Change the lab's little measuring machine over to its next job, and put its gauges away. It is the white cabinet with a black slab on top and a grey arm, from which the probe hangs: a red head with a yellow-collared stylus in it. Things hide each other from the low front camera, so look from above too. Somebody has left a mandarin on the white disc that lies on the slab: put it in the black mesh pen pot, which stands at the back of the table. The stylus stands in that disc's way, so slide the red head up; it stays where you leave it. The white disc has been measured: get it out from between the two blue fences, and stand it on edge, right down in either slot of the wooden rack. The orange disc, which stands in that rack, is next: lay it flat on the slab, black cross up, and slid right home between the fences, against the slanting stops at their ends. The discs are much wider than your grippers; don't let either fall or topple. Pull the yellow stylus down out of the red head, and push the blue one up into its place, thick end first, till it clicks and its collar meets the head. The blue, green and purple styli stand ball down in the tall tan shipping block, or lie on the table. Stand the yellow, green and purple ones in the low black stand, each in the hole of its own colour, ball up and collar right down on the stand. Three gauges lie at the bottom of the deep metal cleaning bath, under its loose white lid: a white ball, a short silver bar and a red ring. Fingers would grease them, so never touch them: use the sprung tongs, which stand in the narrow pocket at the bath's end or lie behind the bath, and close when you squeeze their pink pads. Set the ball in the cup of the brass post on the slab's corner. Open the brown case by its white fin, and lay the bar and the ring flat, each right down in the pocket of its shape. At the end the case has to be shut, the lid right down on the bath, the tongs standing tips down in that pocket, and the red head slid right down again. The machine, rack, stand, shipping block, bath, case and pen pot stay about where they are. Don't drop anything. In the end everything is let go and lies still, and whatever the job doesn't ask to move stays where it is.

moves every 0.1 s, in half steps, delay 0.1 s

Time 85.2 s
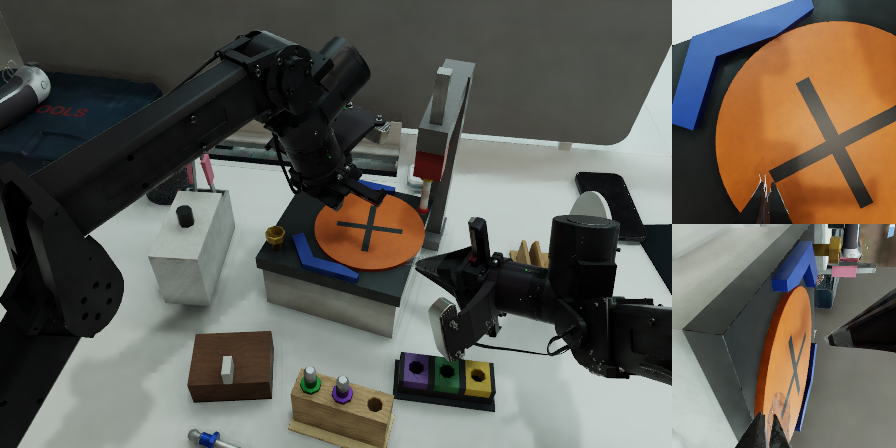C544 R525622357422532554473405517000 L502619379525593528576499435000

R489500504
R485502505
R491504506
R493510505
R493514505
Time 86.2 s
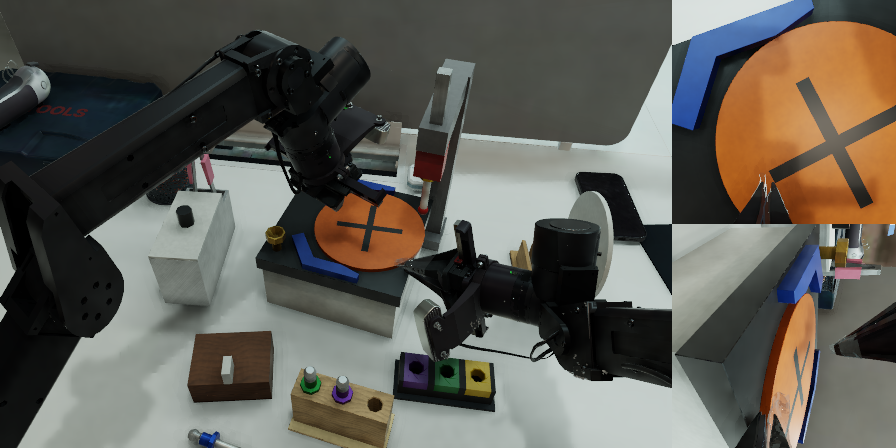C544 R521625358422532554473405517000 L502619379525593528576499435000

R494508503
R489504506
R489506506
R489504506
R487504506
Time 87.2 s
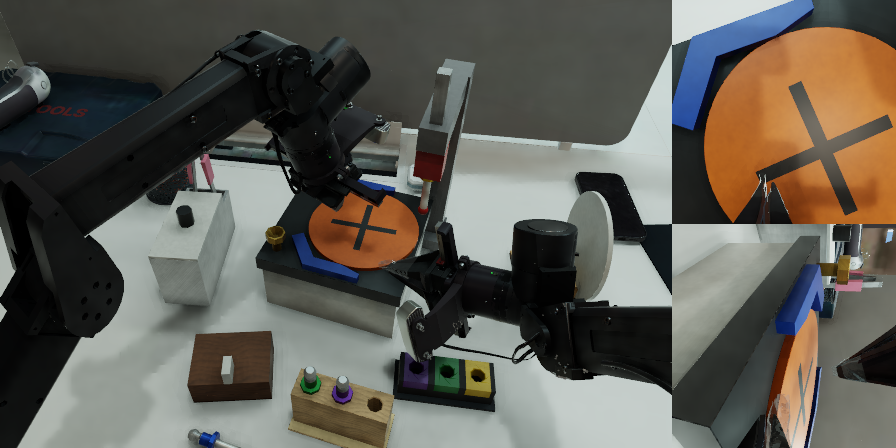C544 R516625358421531552473405517000 L502619379525593528576499435000

R490504514
R493506516502506498500
R501506514502508498500
R501504514502508498500
R500500500500500500500
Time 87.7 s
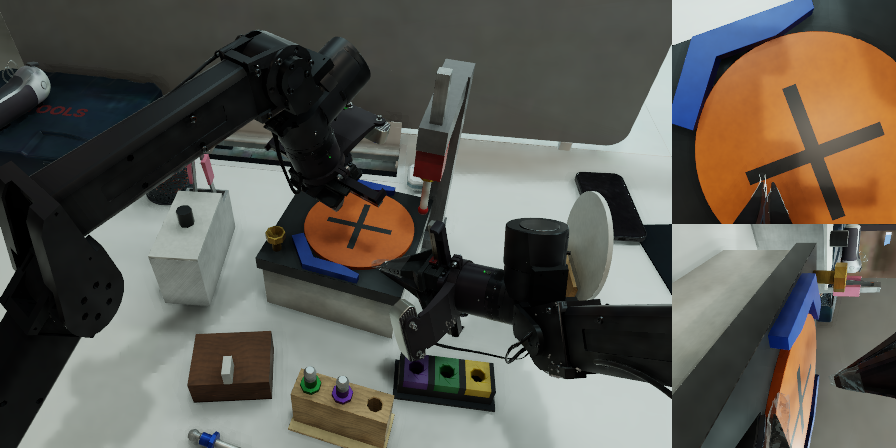C544 R514625358420531552474405517000 L502619379525593528576499435000

hold
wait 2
R516496499
R532490496
R540486497
R538484497
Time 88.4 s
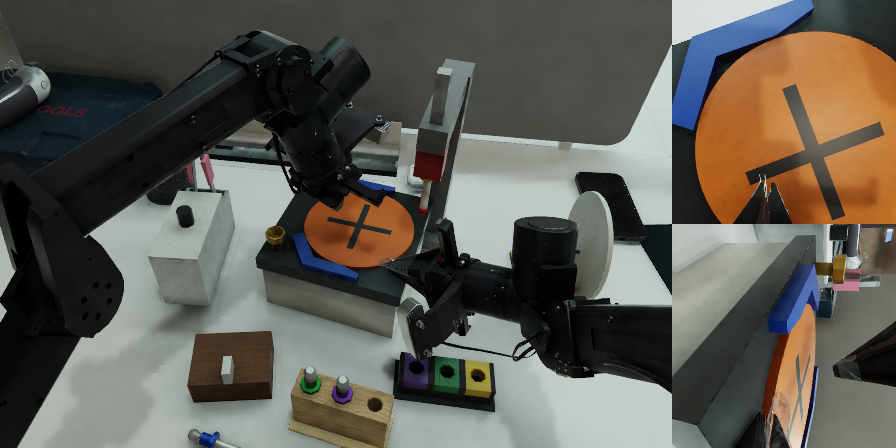C544 R519624359421531553474405517000 L502619379525593528576499435000

R528486497
R516488497
R511494502500498500500
R509496506500500500500
R512496510502502498500
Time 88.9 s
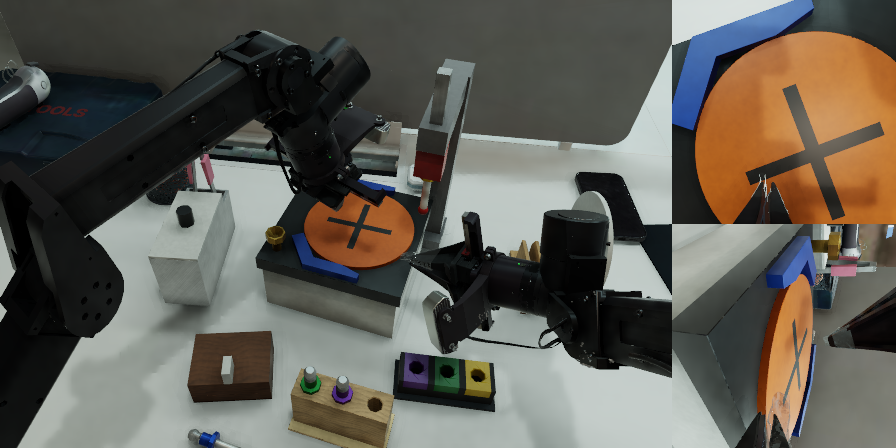C544 R524622360422532554473405517000 L502619379525593528576499435000

R510500510
R512502512
R512504512498502498500
R510504508
R505504505
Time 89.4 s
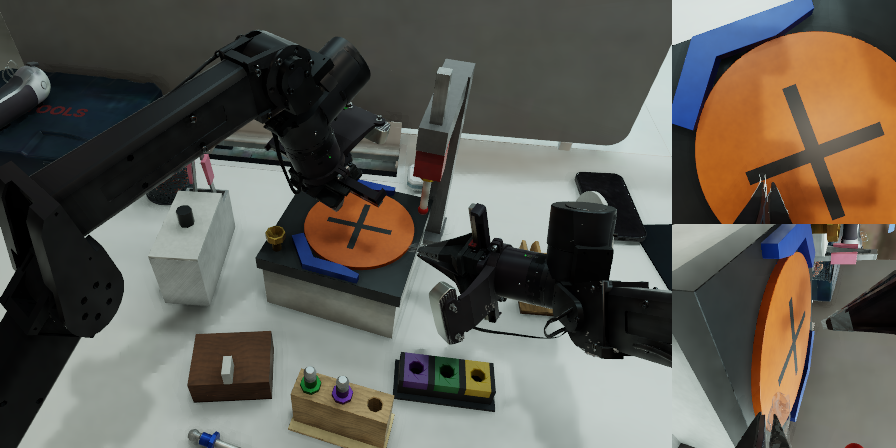C544 R526621362423532555472405517000 L502619379525593528576499435000

R504504501
hold
hold
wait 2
R494502503
R489504504
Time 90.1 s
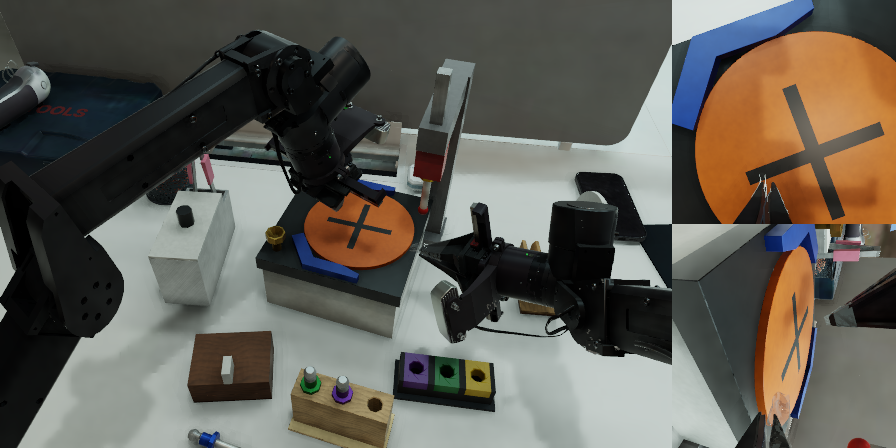C544 R526622362423533555472406517000 L502619379525593528576499435000

R483504505
R487502505
R491504506
R493508505
R493510505
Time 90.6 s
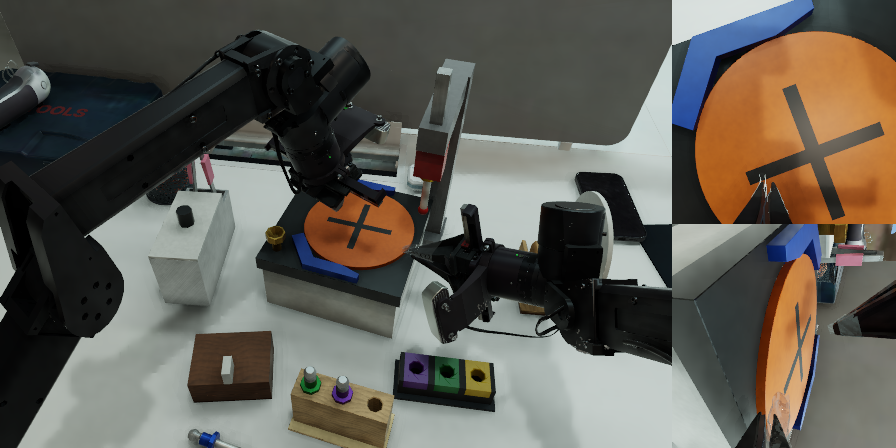C544 R524624363423533554472406518000 L502619379525593528576499435000

R494512503
R496514503
R496516501
R491510504
R485506505
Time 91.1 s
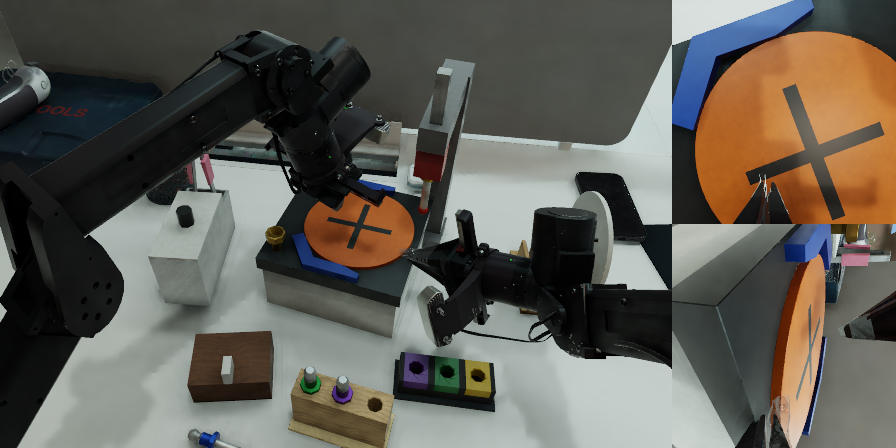C544 R523626364423532555472405516000 L502619379525593528576499435000

R485506505
R485506505
R485506505
R483506505
R500500500500500500500
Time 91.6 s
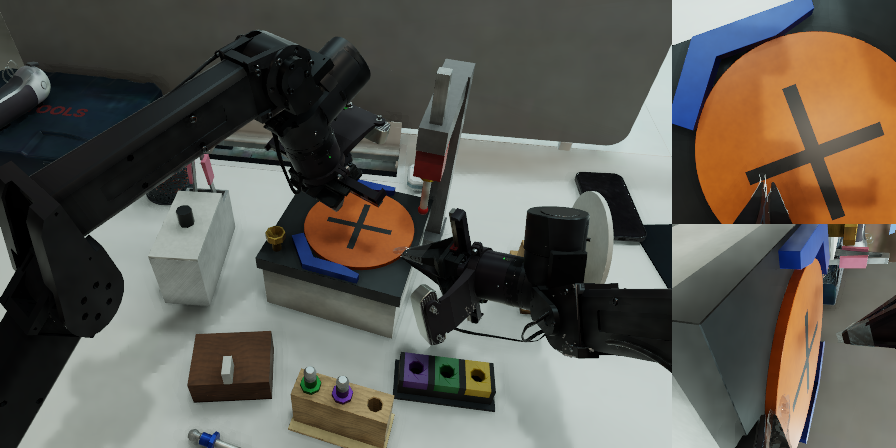C544 R521625364422532554473405517000 L502619379525593528576499435000

R500500500
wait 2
R496502499
R491502498
R489502496
R487502494
R484502493
R482502491
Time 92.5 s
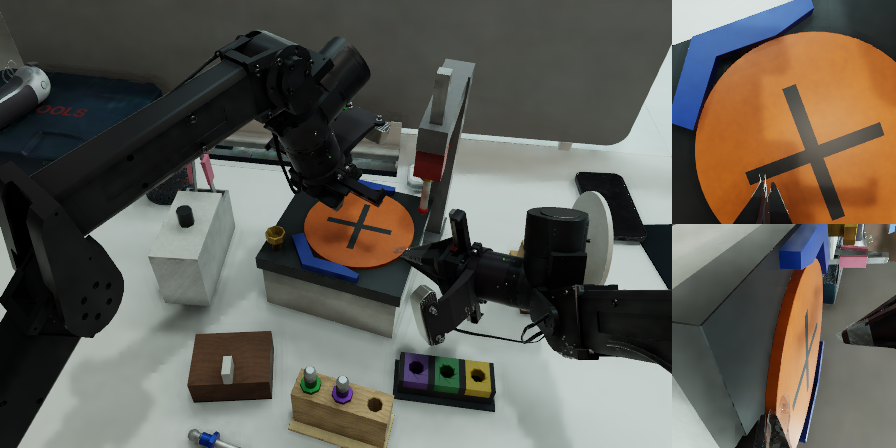C544 R521625364423532555472405516000 L502619379525593528576499435000

R484502491
R484502493
R487502494
R487502494
R487502494
R487502494
R487502494
R487502494
R503496495 L497496484501514494514
R518490497 L495492471504528487509
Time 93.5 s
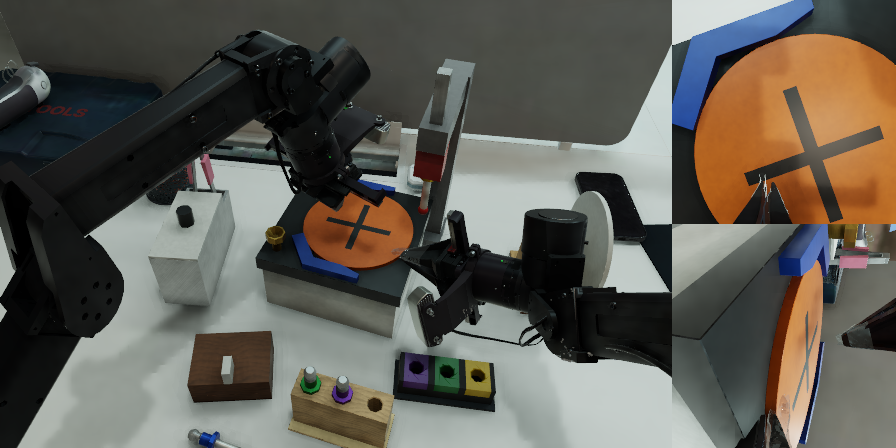C544 R521625364423532555472405516000 L501621378525593527575499434003

R532486498504500497514 L496482454510536478511
R541482503513500492507 L496478444516536475505
R527482503513500494500 L501484461513526481500
R518492499515500491500 L503488461511520482506
R514494497520498488505 L496498444511518482506
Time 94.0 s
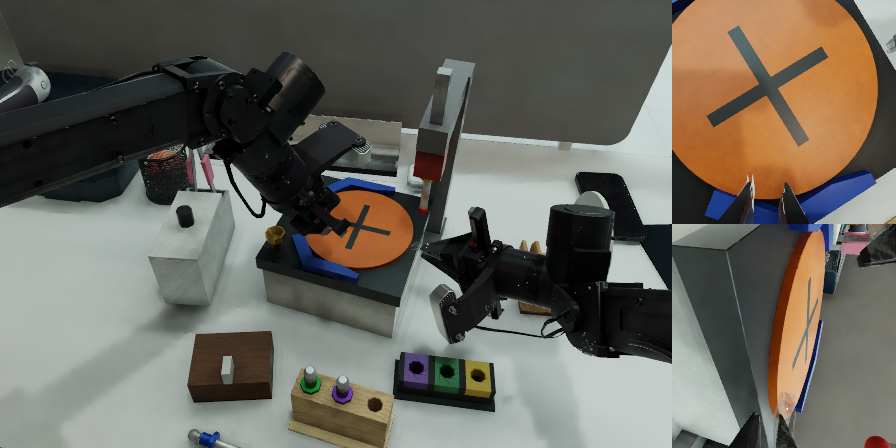C544 R527624364425532557468406511004 L497618366543587525559494420015

R518494499526500485505 L489496431513518481500
R516490501530502484507 L494490434514518479506
R513484502530502484505 L496494434514516479505
R511480502530502484500 L494500432514514479500
R508478501530502484500 L495500430514512479506
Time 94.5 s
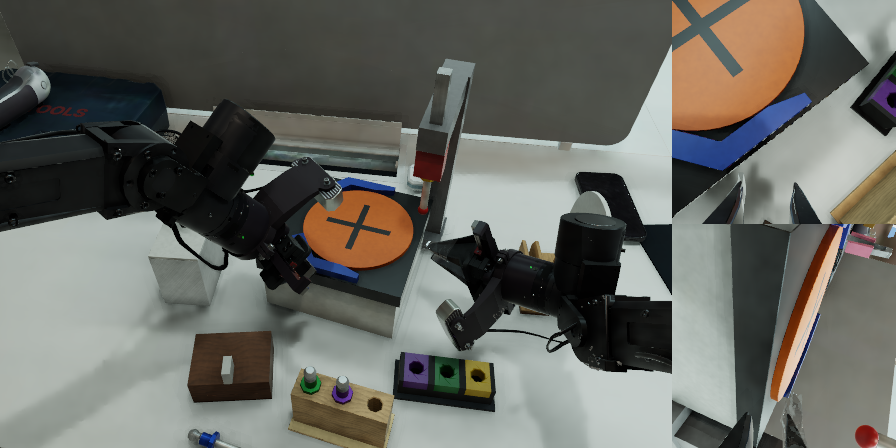C544 R530623364428529563458410494012 L492619348556579527549494413023

R506478501530504484500 L494500432514510479506
R504474501530502484500 L495502432513510481500
R502480500521502490500 L501500461508506486500
R500478500523502490507 L501504459510508486500
R498476498524502487507 L496510446511508484500
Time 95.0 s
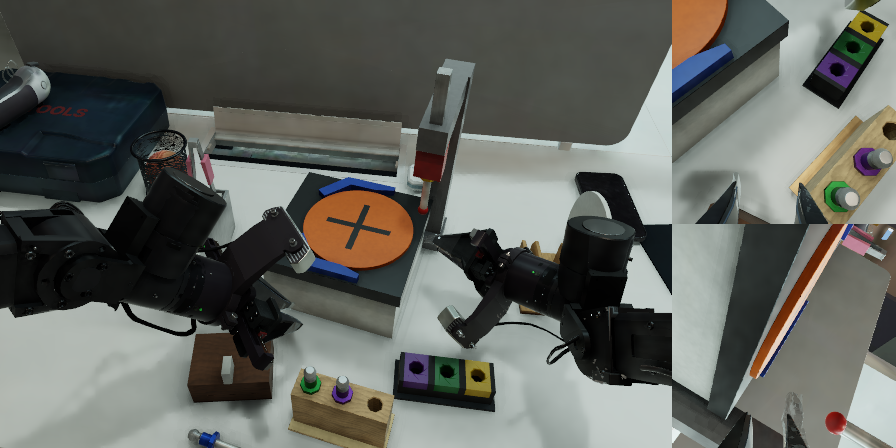C544 R531620364432525569449417479015 L489620334566569529543497410028

R498472498528502487500 L495514432513510481500
R496466499536502483500 L502518443512512479500
R496464499538504483500 L506522454512514477500
R496470499530502486500 L509514472509512484500
R498468498532502486506 L510498490504508489500
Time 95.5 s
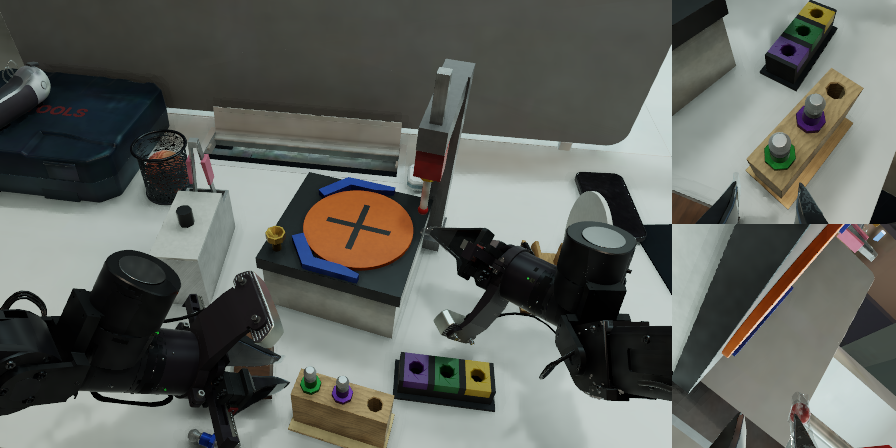C544 R530615363435516574440429462019 L487626320576558527534499406028

R498466498536504483506 L510490500503504493500
R494460499543504480506 L508496499
R494458499545504479500 L506498499
R498470498530504486500 L504498499
R500476498530504486500 L504498499
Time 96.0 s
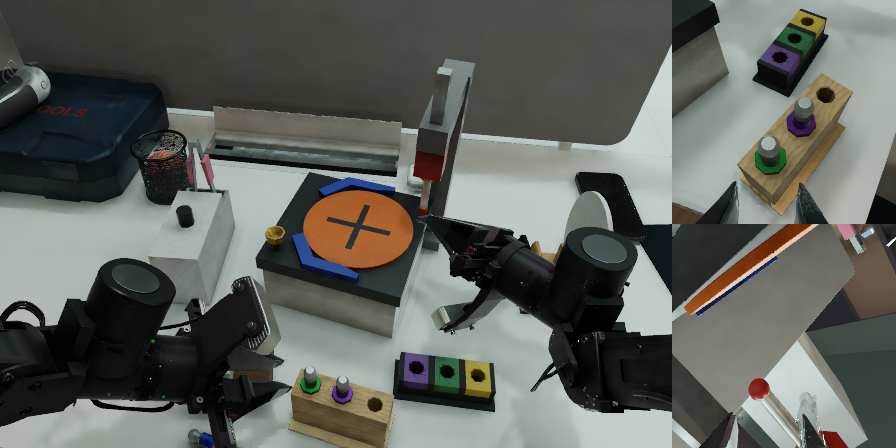C544 R529609363437504577432450447027 L488625319578556527533499406028

R500480498532504486500 L504500499
R500482498528502489500 L504500499
R500482500530504486500 L506500499
R502482500536504483500 L506500499
R504484499541504482500 L504498499
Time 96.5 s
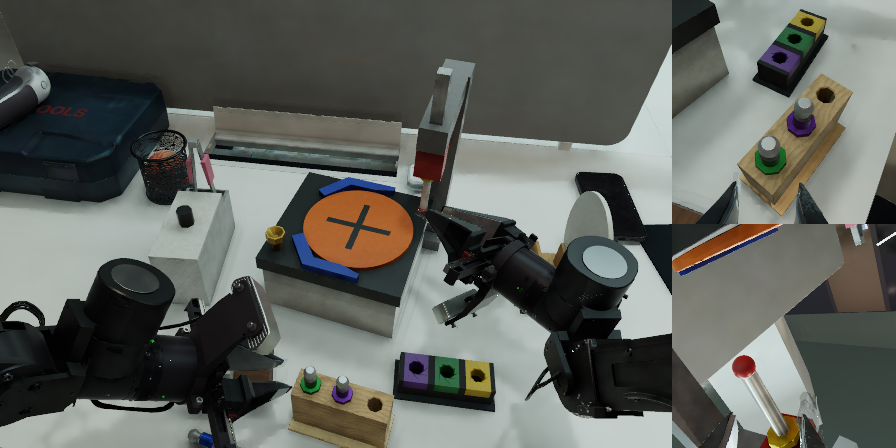C544 R529606363437494578427470439027 L488625319578556527533499406028

R506486499543504482500 L504500499
R510490498545506479500 L504500499
R512490498547506479500 L504500499
R508488497532504486500 L504500499
R503486495517502495500 L504500499
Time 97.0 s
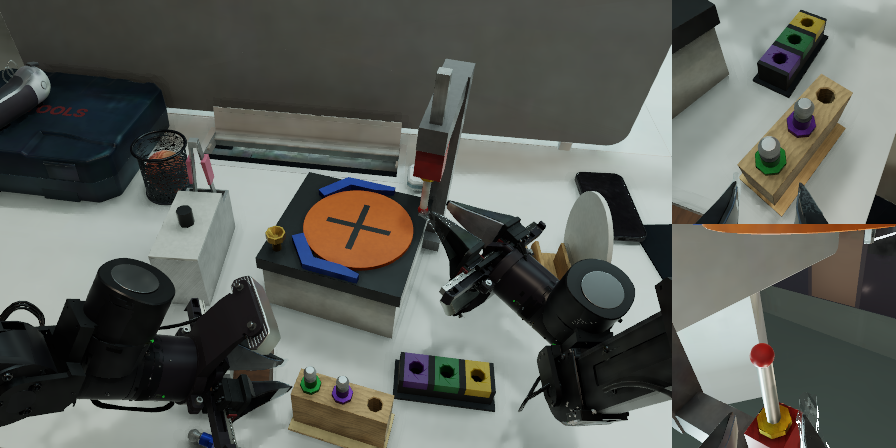C544 R530606364438482576423496436027 L488625319578556527533499406028

R501488496508500499500 L504500499
R502492498
R502496500
R502496500
R502496500
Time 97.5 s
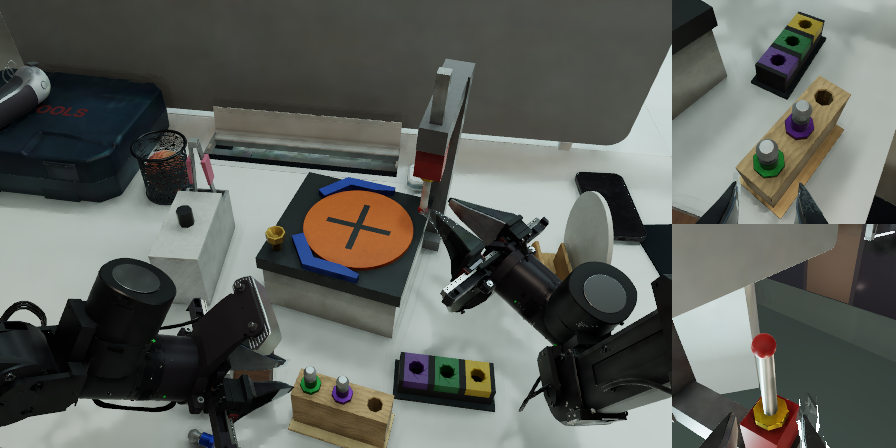C544 R530605364437479575423500436027 L488625319579556526532499405028

R502494498
R502494498
R502496500
R502496500
R502494498
R502494498
R502494498
R502494498
R502494498
R502496498
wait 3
R494494511
R486492521
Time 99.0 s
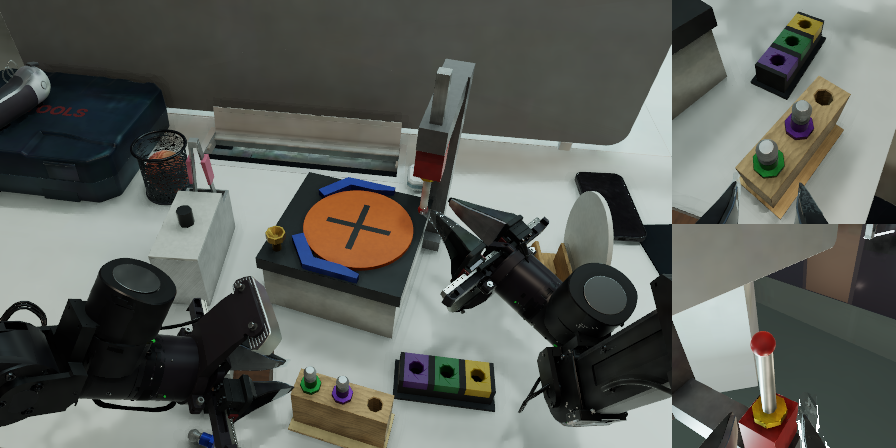C544 R530605364437478575423501436027 L488625319579556526532499405028

R487496519
R487504517
R487502519
R485500519
R492504512
